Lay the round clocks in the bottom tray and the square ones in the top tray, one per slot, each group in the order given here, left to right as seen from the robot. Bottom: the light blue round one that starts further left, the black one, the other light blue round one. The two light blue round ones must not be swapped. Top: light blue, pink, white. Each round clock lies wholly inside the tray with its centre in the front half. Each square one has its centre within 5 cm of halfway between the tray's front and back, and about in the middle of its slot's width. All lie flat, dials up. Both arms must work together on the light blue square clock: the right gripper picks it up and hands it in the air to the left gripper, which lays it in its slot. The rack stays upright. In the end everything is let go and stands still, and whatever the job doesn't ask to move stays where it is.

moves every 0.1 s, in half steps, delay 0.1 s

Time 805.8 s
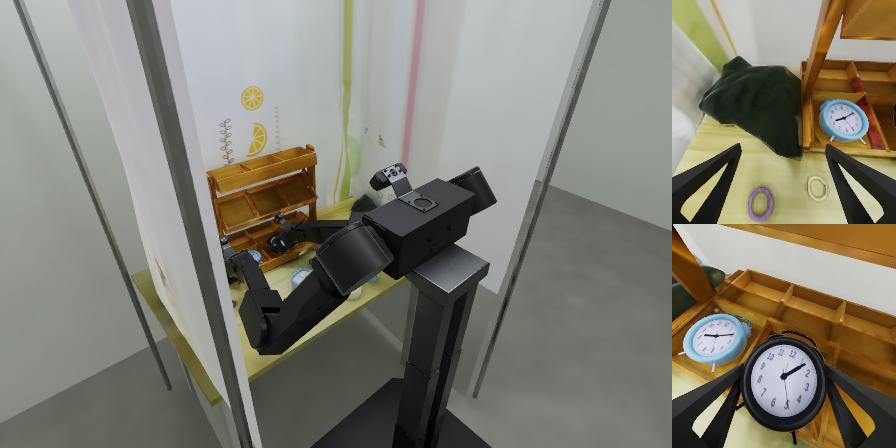C534 R442744573433560544552495586088e545691532 L403735524450561561577500563097e453704422

R497516503491500495490
R499518504491500495490
R499514507494502495490
R499516507495502496490
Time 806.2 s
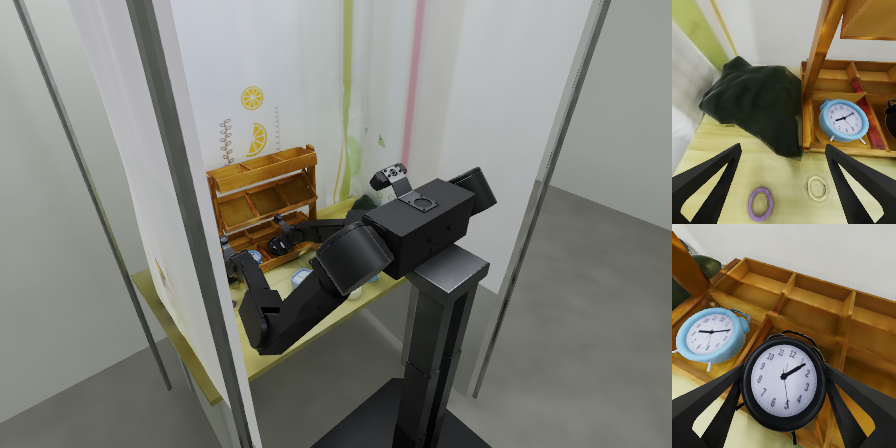C534 R441747573435564540551498586088e542689532 L403735524450561561577500563097e453704422

R497516503494500498490
R499518504494502495490
R500516506495502496490
R499514504494500498490
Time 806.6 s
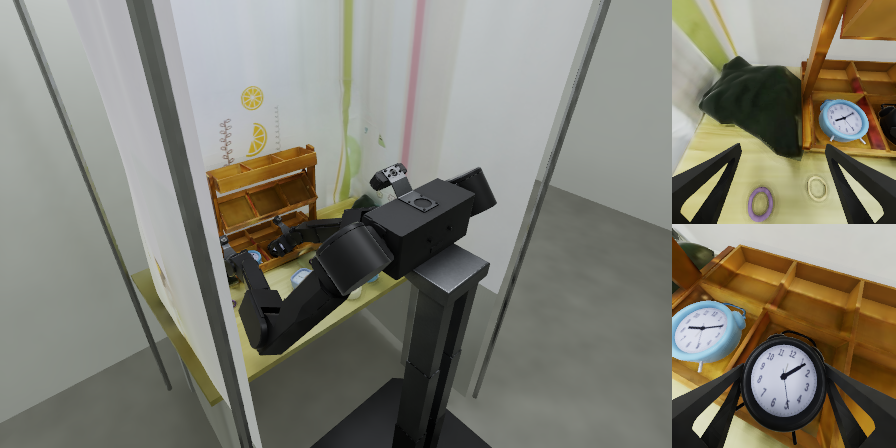C534 R441751574437568538551499586088e538686532 L403735524450561561577500563097e453704422

R500508503
R502502507
R499498504
R497496503
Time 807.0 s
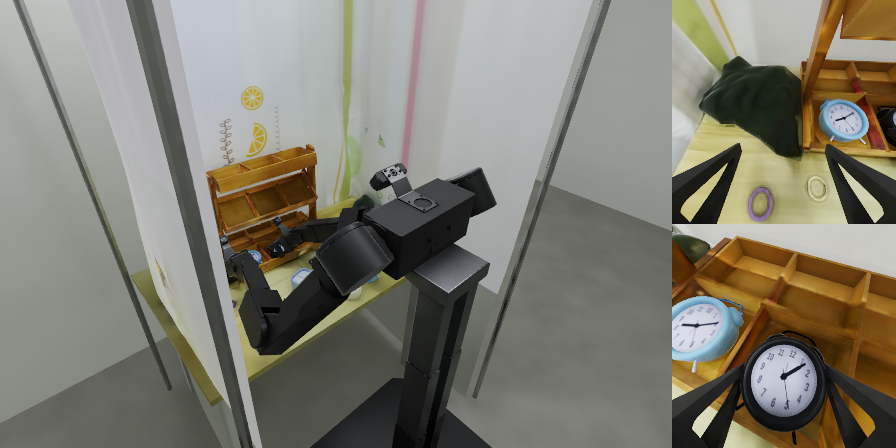C534 R441753574438570537551500586088e536684531 L403735524450561561577500563097e453704422

R497496500
R497496500
R496496499
R497496500
R497496500
R496496499
R497496500
R497496500
R497496500
R497496500500500500514
R496498499500500500511
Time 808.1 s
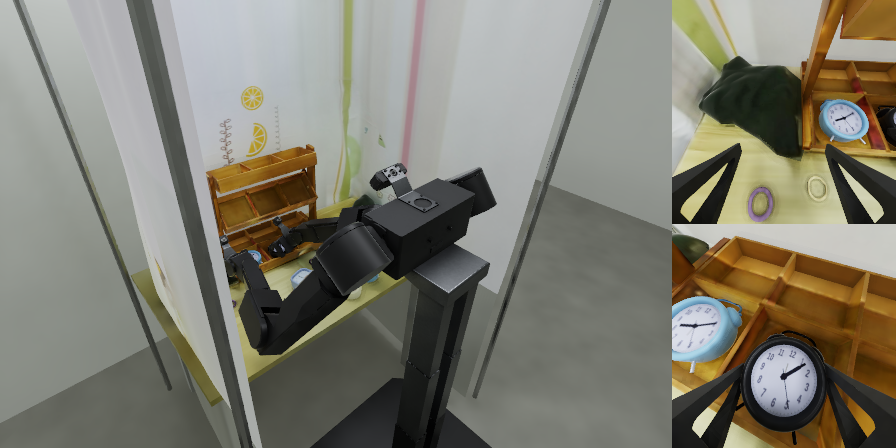C534 R442753574438570537551500586088e535684531 L403735524450561561577500563097e453704422

R496496499502500501509
R498498499
R507482492502500504500
R512464489505500510500
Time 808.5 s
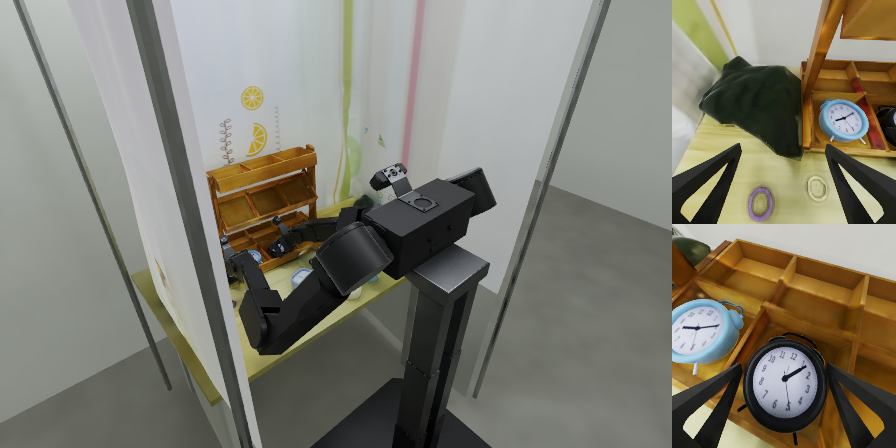C534 R441751574439570537552500585097e537685531 L403735524450561561577500563097e453704422

R531452474507496514500
R557454468508498509500
R573454447508496512500
R576456428506492511500
